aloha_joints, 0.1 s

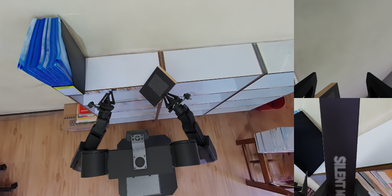R joints 4 32 -1 -144 -82 -19 29, 324 -163 349, 78 61 11, 52 -55 -65, 27. L joints 0 -30 -19 135 112 3 14, 352 151 367, 81 -33 48, -46 14 87, 57. Camera 31 -38 1212, 31 -2 -95, -9 -100 -1
[0.001, -0.518, -0.324, 2.357, 1.963, 0.053, 0.251, 0.57, 0.078, 0.556, -0.023, -2.516, -1.431, -0.327, 0.513, 0.27]

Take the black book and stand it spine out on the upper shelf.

[-0.004, -0.534, -0.321, 2.362, 1.973, 0.071, 0.258, 0.56, 0.244, 0.613, -0.101, -2.534, -1.329, -0.172, 0.479, 0.00]
